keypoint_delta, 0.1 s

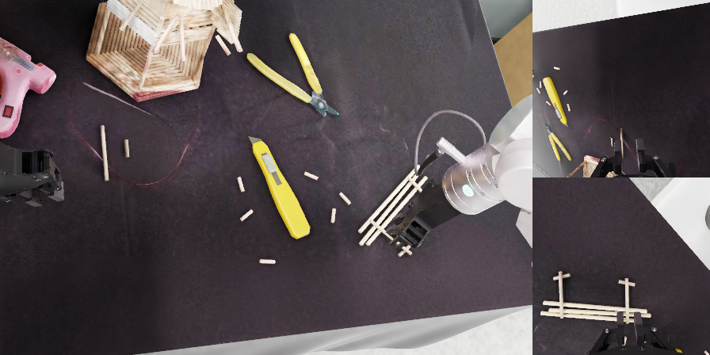R 405 666 249, 0 100 0, -57 0 -82, 13. L -18 621 226, 57 82 8, -81 57 -12, 17. Camera 709, 30 87 38, 95 -32 0

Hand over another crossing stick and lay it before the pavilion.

R501500500503500504498501497 L500500500497502500504497501
